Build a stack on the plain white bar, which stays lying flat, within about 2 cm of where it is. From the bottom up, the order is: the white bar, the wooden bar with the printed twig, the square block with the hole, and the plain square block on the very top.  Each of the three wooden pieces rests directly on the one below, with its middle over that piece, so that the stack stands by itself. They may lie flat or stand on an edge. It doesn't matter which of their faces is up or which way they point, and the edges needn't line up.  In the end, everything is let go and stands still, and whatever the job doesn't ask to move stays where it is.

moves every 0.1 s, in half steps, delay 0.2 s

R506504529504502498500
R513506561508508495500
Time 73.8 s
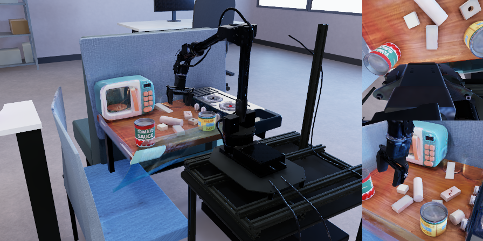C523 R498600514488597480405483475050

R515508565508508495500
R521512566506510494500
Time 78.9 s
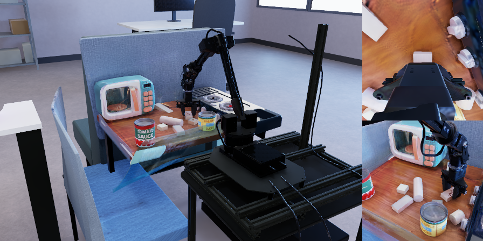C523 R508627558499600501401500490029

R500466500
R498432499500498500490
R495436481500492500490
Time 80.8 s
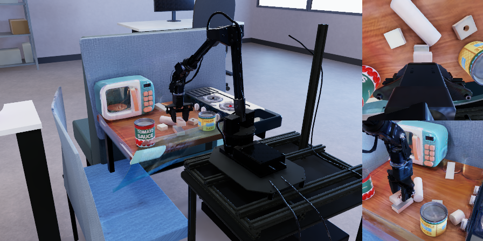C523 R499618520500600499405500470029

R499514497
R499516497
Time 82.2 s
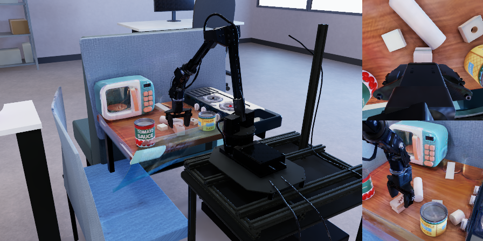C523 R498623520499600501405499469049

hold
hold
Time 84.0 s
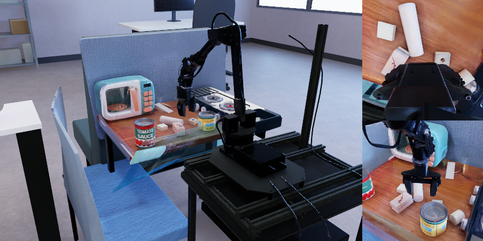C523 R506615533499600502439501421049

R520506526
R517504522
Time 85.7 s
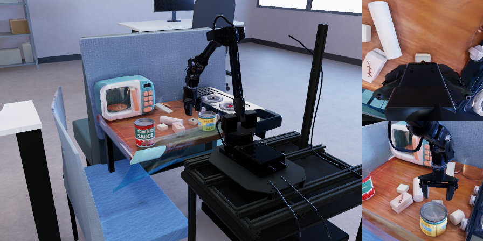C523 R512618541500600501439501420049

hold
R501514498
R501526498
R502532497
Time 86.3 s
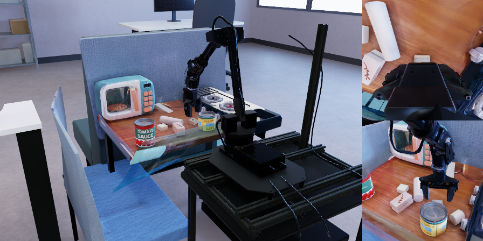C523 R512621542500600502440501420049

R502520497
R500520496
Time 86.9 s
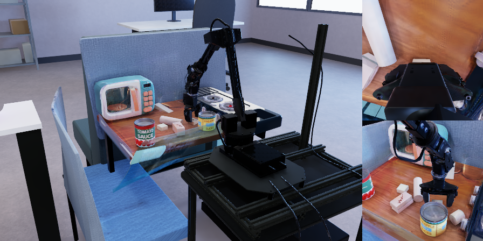C523 R512625542500600502440501420049

R500504496
hold
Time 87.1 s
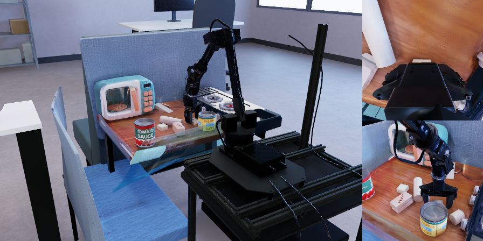C523 R512626541500600501440501420049

R499504497
R499504497
hold
R499502497
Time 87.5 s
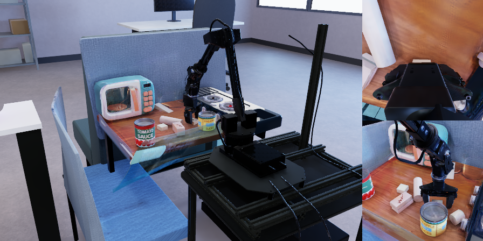C523 R512626541500600502440501420049

hold
hold
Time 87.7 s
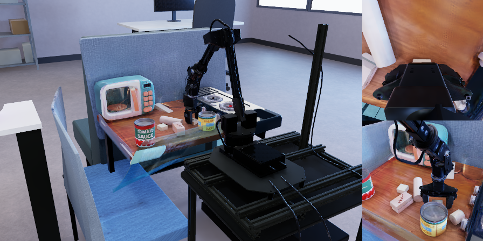C523 R512627541500600501440501420049

R501502498500500500460
R501502498500500500460
R500500500500500500466
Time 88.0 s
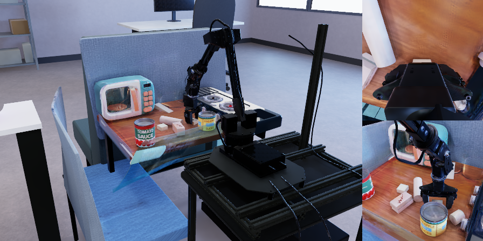C523 R512627541500600502440501420035

R500498500500500500471
R500500500500500500471
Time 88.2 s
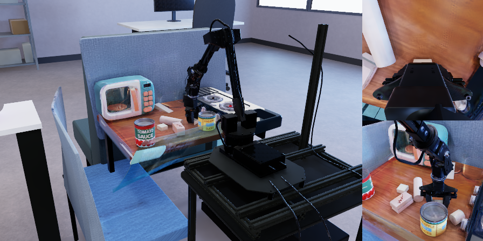C523 R512627541500600502440501420030

R500500500500500500471
R500458500
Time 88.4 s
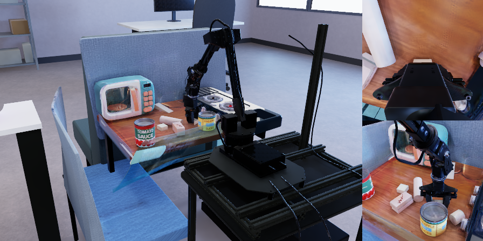C523 R512627541500600502440501420030

R500418500
R491424492
R483444490508502502490
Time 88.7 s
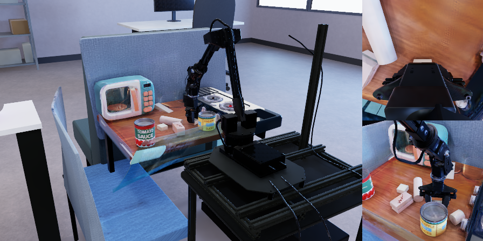C523 R513624539501600498440499420030

R470468464
R457478447
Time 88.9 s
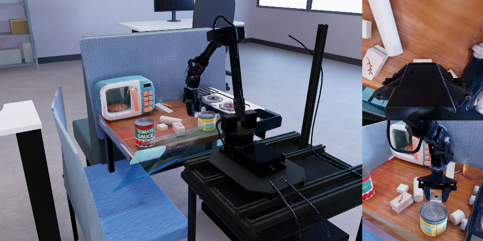C523 R512618539500600500440500420030

R458484445
R462490450502506501490
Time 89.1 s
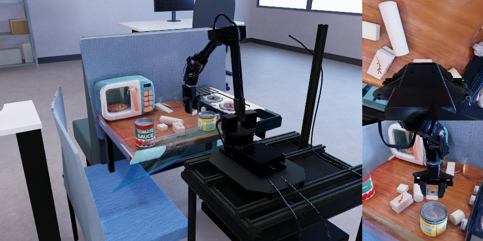C523 R508615534500600500438500421030

R463494453502518501490
R471498459502526501490
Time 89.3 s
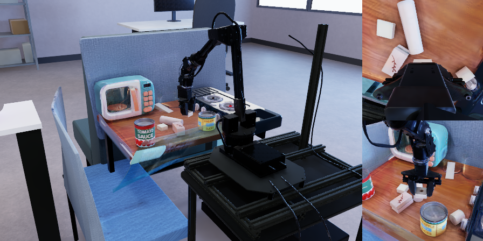C523 R506615530500600500437500422030

R475498471503530502490
R479500476503532502490
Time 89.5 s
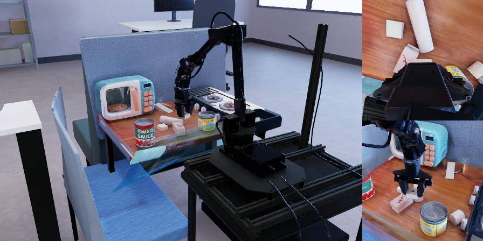C523 R503615525501600499431500428030

R480502479502532501490
R484502484502534501490
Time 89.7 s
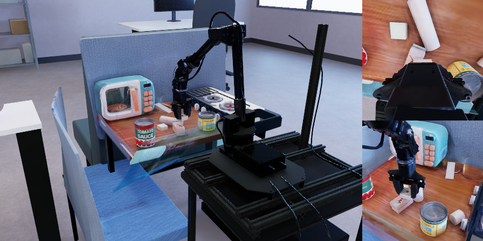C523 R501616523501600499422500437030

R490502489502534501490
R494502494502534501490
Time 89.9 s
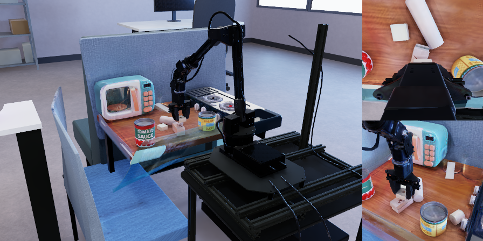C523 R499616520500600499413500450030

R493502496502534501490
R495506497502520501490
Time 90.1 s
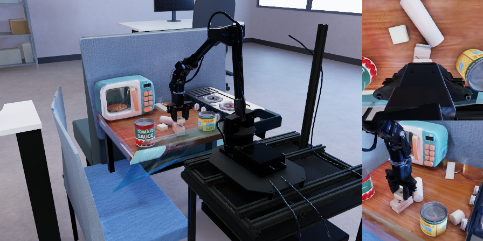C523 R499617520500600499409500459030

R497510498
R498510499
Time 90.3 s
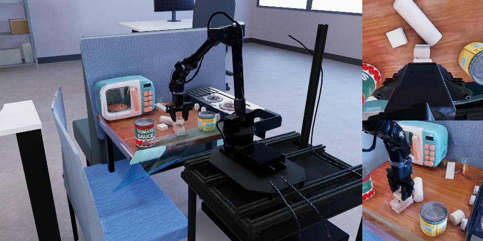C523 R498617520499600500405500469030

R498512499
R498514499
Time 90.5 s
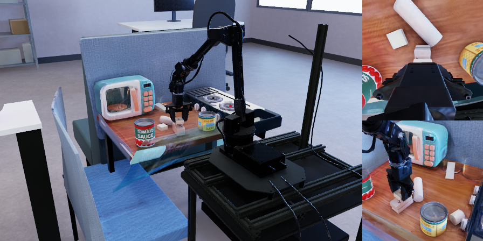C523 R498618520499600501405499470030

R497506498
hold
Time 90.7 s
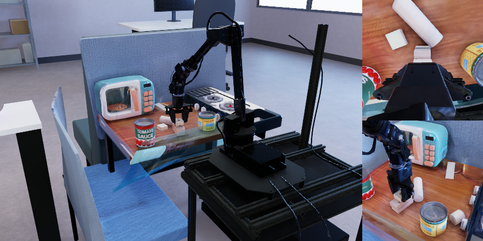C523 R498619520499600501405499470030

hold
hold
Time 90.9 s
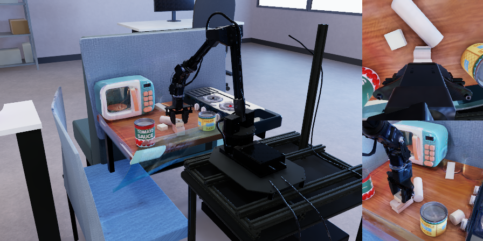C523 R498619520499600501405499470030

hold
hold
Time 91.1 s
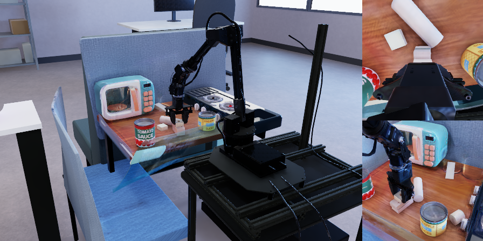C523 R498619520499600501405499470030

hold
hold
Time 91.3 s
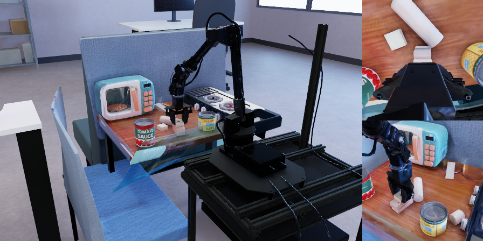C523 R498619520499600501405499470030

R500500500500500500520
R499500502500500500520
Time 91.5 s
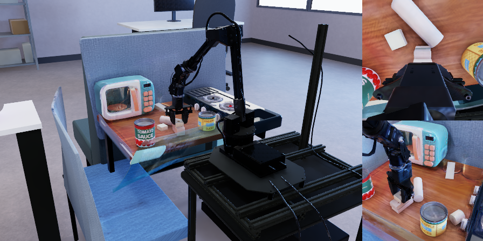C523 R498619520499600501405499470030

R500500500500500500516
hold
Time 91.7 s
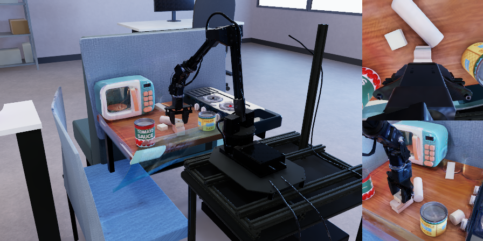C523 R498619519499600501405499470047

hold
hold
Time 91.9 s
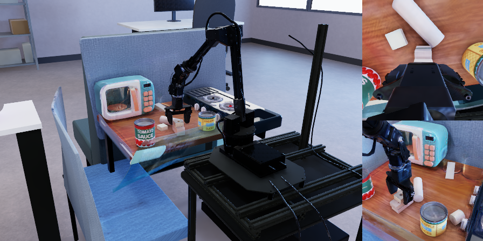C523 R498619519499600501405499470049

hold
R500478500500510500500
R500456500500520500500
R496464502500528500500
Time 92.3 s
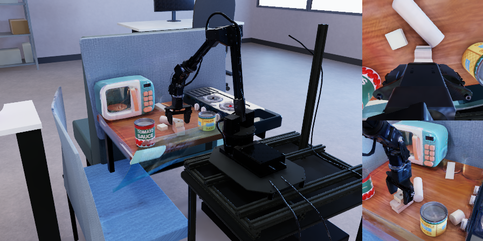C523 R498619519499600500404500473049

R494476506503534502500
R494486506502534501500
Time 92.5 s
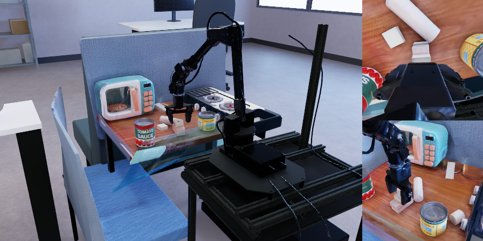C523 R499617518500600499402500481049

R492486505501534498500
R486486508500536500500
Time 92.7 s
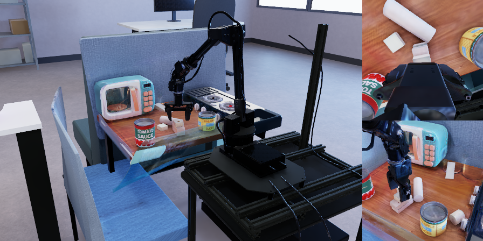C523 R498616519500600500400500498049

R481488509500534500500
R477492512500534500500
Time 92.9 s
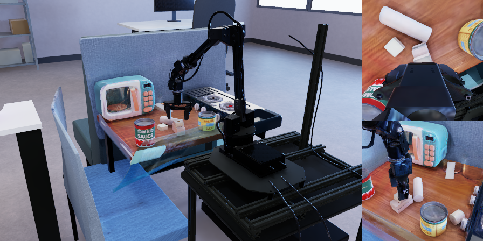C523 R497615520500600500400500509049

R472494511500534500500
R471498510498534499500
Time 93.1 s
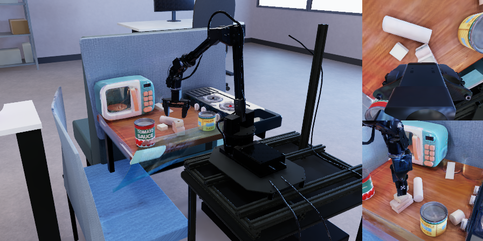C523 R495613521499600501403498522049

R470500512498534499500
R472502511499534497500
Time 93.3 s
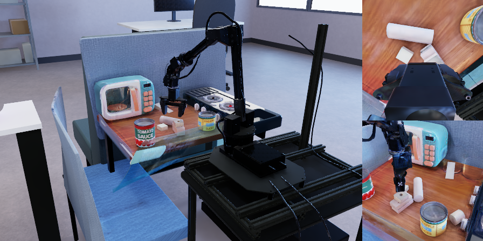C523 R492612523498600502408498539049

R475504511499530497500
R483504506498518499500
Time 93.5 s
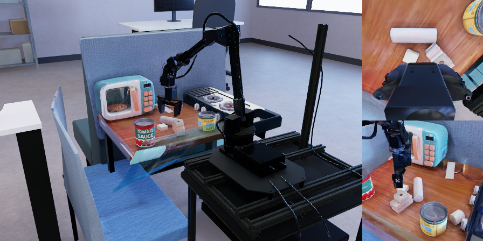C523 R489612524498600502413498548049

R488504505498516499500
R486504504498518499500
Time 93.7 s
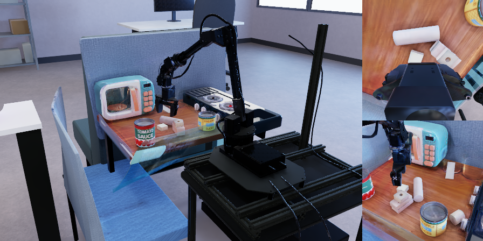C523 R487613525498600502418498557049

R486504504498518499500
R488504505498516499500
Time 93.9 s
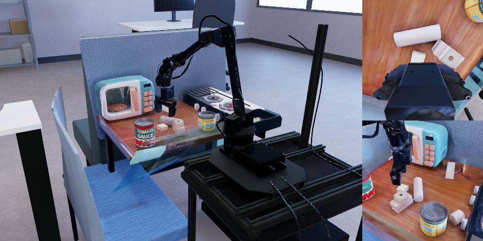C523 R486613525498600502422497563049

R488504505498524499500
R489508503498532499500
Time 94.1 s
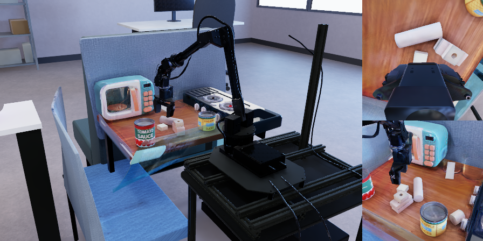C523 R485613526498600502426497568049

R495506501499518497500
hold
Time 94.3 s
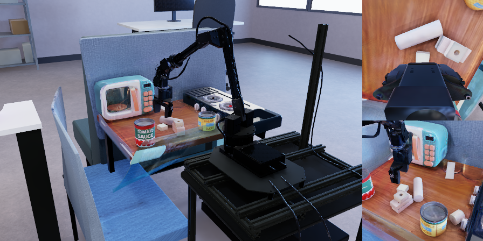C523 R484614526498600502437498578049

hold
hold
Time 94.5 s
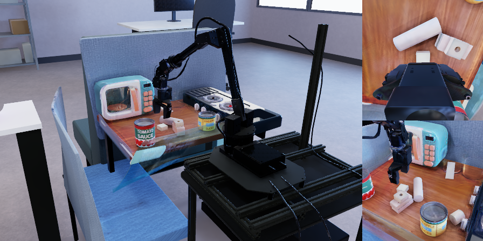C523 R483615526498600501438498579049

hold
hold
hold
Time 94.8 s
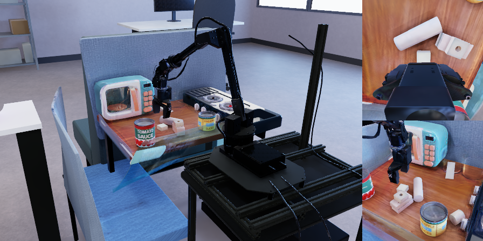C523 R483614526498600501438498579049

hold
R499520497
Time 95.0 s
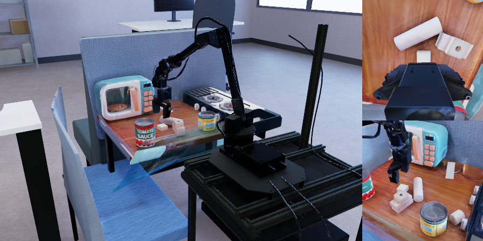C523 R483614526499600501438498579049

R499536497
R502542497
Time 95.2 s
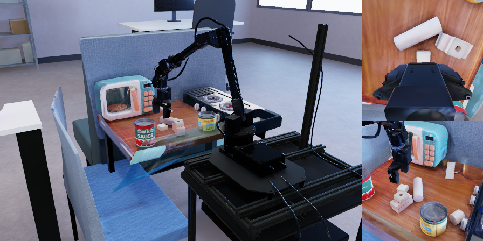C523 R483615526499600501438499579049

R501526498
R501522498
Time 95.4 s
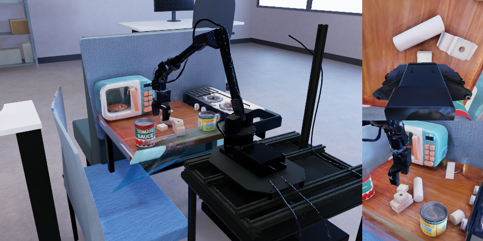C523 R482619527499600501438498579049

R501522498
R502522497
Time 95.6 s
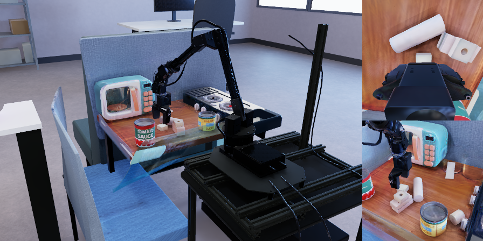C523 R482620526499600501438499579049

R502520497
R503518499
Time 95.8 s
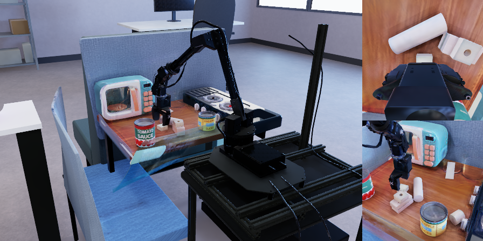C523 R482623526499600501438498579049

R501518498
R502518497
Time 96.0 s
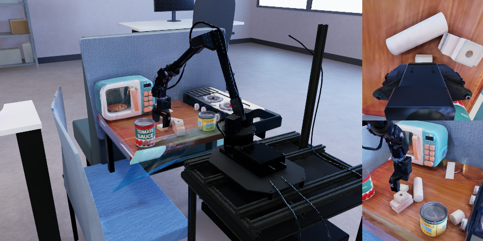C523 R482624526499600501438498578049

R501514498
R503508499
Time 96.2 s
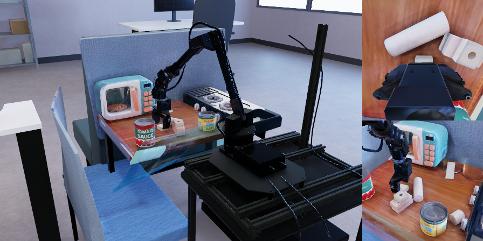C523 R482626526499600501438499578049

hold
hold
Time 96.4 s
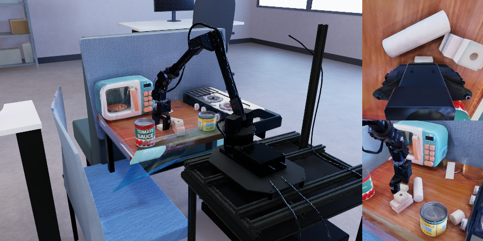C523 R482627526499600501438499578049

hold
R500502500499500502460
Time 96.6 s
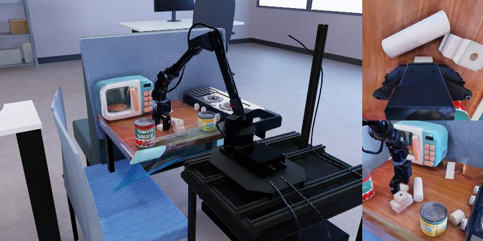C523 R483627526499600501438499578049

R501500498500500500460
R501500498500500500466
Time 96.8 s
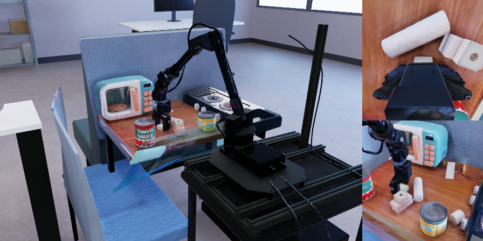C523 R483627526499600501438499578042

R500500500499500502472
R500500500500500500472
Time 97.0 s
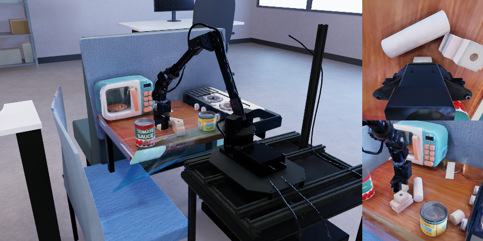C523 R483627526499600501438499578029

R500500500500500500472
R500456500
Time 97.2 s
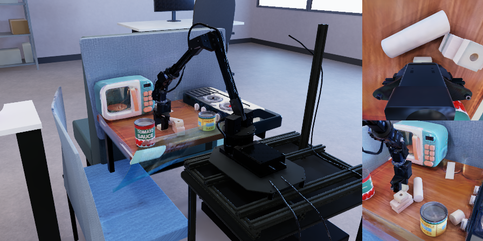C523 R483627526499600501438499578029

R500412500
R504410500502512501490
R505424503504522505490
